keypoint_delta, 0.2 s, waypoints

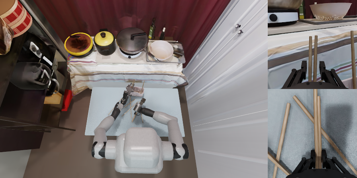R 70 1378 308, 7 99 13, 87 0 -49, 12. L 6 1175 538, 44 -13 89, 90 6 -44, 25. Camera 1390, 2 92 38, 100 -2 0

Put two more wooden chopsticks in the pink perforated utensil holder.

R500482500511500493491500504 L497447491503498497495498501
